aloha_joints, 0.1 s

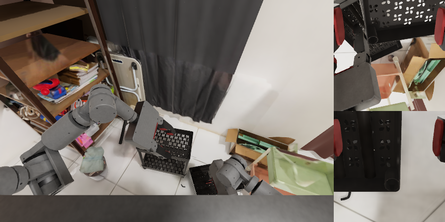R joints 106 -94 48 72 8 -86 -59, 373 -273 101, 0 0 -100, -99 -17 0, 106. L joints -125 -97 144 -95 -33 90 -142, 527 -13 415, 13 -48 -87, 94 -23 26, 106. Torso joints 159. Base. Camera 135 -1 1093, 68 0 -73, 0 -100 0
[-2.187, -1.692, 2.522, -1.663, -0.578, 1.575, -2.480, 1.00, 1.847, -1.638, 0.835, 1.257, 0.133, -1.498, -1.028, 1.00, 0.159, 0.000, 0.000, 0.000]

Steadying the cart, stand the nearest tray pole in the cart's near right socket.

[-2.187, -1.692, 2.522, -1.663, -0.578, 1.575, -2.480, 1.00, 1.866, -1.645, 0.835, 1.235, 0.141, -1.495, -1.028, 1.00, 0.159, 0.000, 0.000, 0.000]
